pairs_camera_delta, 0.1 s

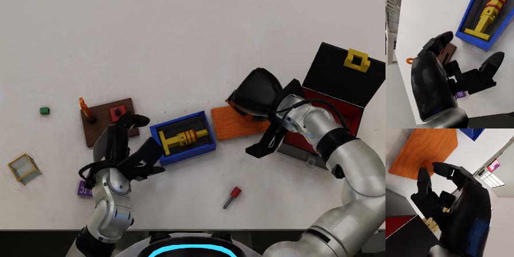R 121 -33 912, 10 21 97, -89 -43 18, 11, tips 6 77 128, 5 96 125, -40 44 61. L -78 30 872, 73 -1 68, 31 89 -33, 87, tips -10 -32 131, -11 -136 134, -41 -42 56. Camera 874, -1 -34 -94

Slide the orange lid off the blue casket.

R: position x=+0 y=+5 z=+4 rotation rx=-0.5 ry=+0.4 rz=-0.4 grip=-11 thumb thumb_x=+0 thumb_y=+0 thumb_z=+0 index index_x=+0 index_y=+1 index_z=+0 | L: position x=-8 y=-2 z=-9 rotation rx=+0.0 ry=-0.1 rz=-0.1 grip=+7 thumb thumb_x=+0 thumb_y=+0 thumb_z=+0 index index_x=+0 index_y=+0 index_z=+0
